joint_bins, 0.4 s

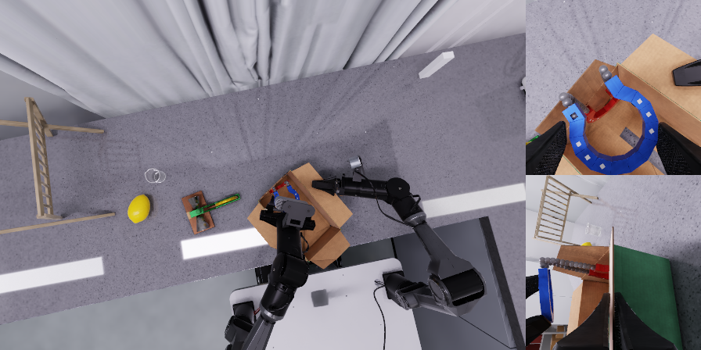R joints 8 110 -76 89 60 -43, 428 -39 114, 29 92 -26, 19 -32 -93, 3. L joints -36 98 -98 15 59 -14, 392 70 173, 58 -15 -80, -39 -91 -11, 76. Camera 430 129 867, 8 -1 -100, -20 -98 0

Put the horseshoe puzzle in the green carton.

128 128 128 128 128 128 0 129 134 132 127 127 124 166
